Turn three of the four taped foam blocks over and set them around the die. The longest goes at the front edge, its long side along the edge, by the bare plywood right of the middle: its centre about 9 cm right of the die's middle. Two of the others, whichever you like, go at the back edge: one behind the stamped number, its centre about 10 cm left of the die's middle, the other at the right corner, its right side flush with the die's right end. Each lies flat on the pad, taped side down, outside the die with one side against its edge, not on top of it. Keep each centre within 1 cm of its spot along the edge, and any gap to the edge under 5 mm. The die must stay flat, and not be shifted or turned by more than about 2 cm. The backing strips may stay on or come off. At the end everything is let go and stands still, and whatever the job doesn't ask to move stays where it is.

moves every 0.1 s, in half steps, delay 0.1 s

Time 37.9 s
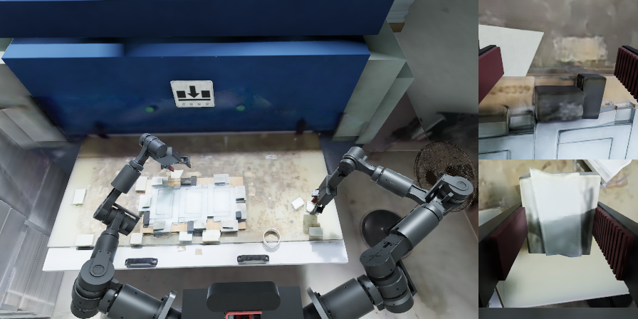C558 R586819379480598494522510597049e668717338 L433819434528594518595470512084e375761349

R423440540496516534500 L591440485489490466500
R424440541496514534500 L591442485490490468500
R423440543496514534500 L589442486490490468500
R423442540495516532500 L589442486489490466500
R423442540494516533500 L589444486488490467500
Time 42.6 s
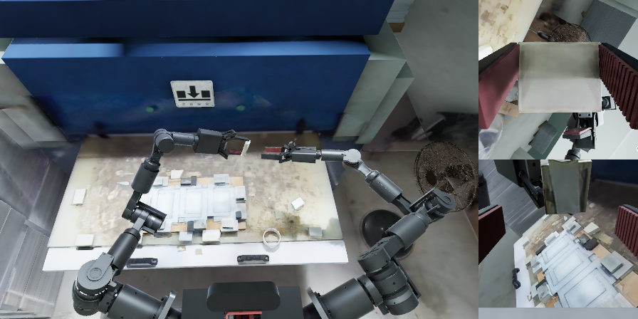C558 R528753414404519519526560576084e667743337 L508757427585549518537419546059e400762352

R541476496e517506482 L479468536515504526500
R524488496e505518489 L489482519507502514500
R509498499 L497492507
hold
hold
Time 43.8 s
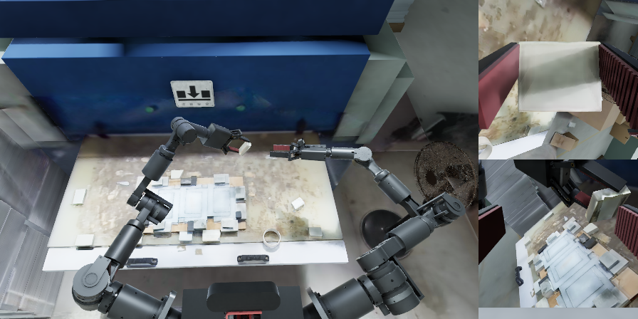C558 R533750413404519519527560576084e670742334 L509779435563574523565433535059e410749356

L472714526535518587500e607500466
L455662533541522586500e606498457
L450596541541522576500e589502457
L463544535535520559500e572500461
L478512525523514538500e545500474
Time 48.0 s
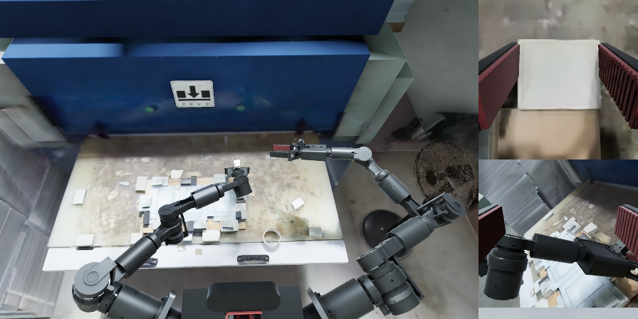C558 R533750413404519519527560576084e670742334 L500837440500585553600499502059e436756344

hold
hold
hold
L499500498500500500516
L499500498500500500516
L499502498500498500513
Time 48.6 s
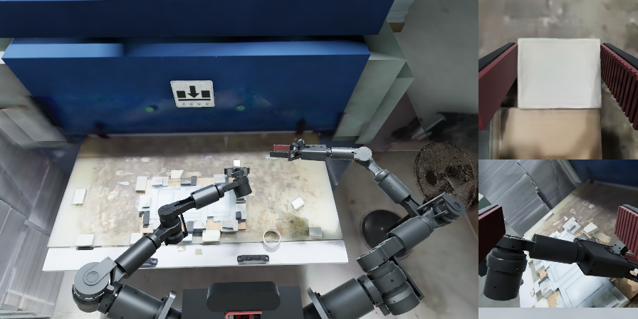C558 R533750413404519519527560576084e670742334 L500838439499585552600499502071e435756344

hold
hold
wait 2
L499486496
L500474493
L498450487
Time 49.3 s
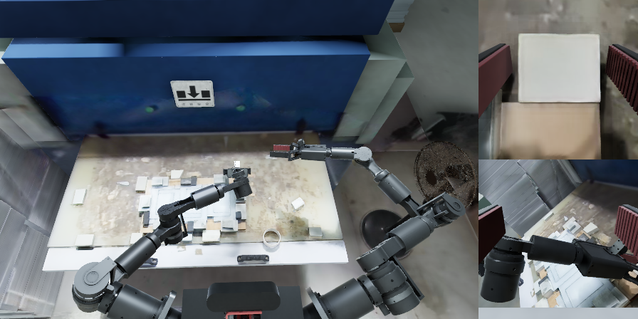C558 R533750413404519519527560576084e670742334 L500836437499585553600500502073e434755345

L499432481
L501424480
L501424480e478468525
L501440487e483470521
L498456494
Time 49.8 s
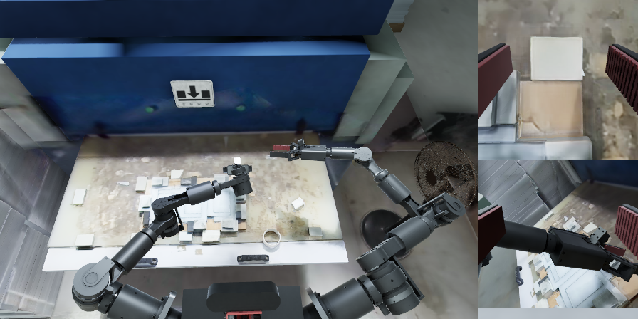C558 R533750413404519519527560576084e670742334 L501818432500585552600499502073e430751349

L501478497
L500494500
hold
hold
hold
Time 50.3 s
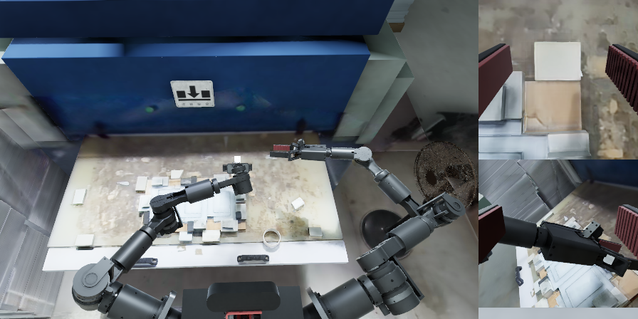C558 R533750413404519519527560576084e670742334 L500816432499585553600500502073e429749350

hold
hold
hold
hold
hold
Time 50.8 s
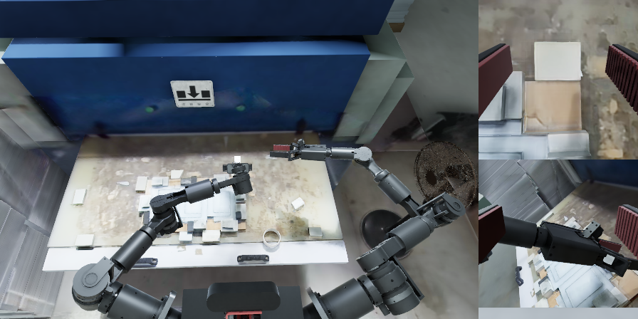C558 R533750413404519519527560576084e670742334 L500816432499585553600500502073e429749350

hold
hold
hold
hold
hold
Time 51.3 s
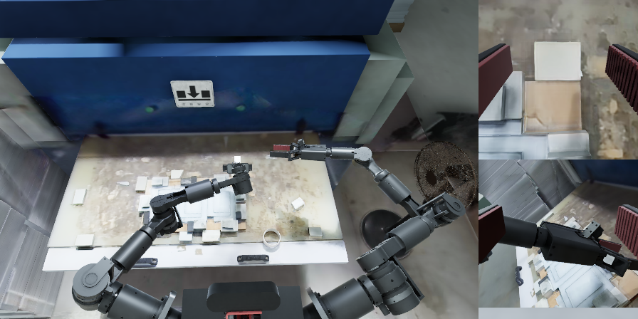C558 R533750413404519519527560576084e670742334 L500816432499585553600500502073e429749350

done
